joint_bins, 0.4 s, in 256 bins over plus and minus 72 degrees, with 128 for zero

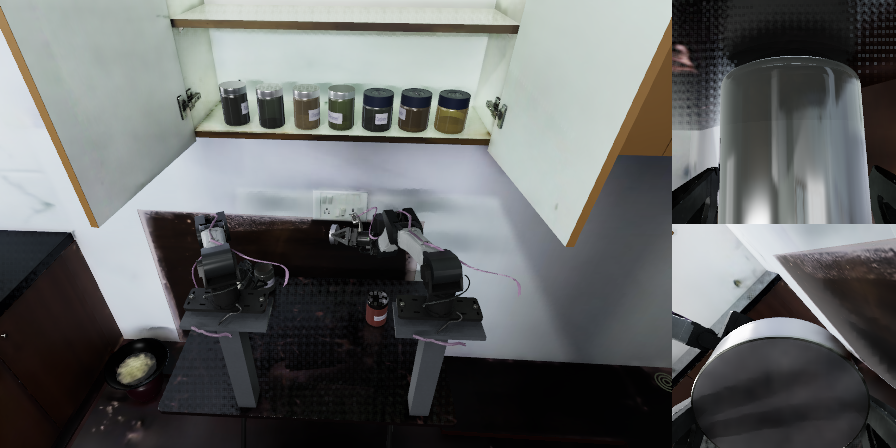R joints 12 198 134 52 -65 30, 530 10 237, 21 97 -9, 72 -22 -66, 77. L joints 24 200 128 -2 53 -108, 464 315 66, 47 -67 -58, 82 57 1, 77. Camera -650 -41 1141, 81 4 -58, 5 -100 0

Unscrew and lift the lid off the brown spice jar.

128 128 128 129 128 129 102 128 129 130 125 128 129 102
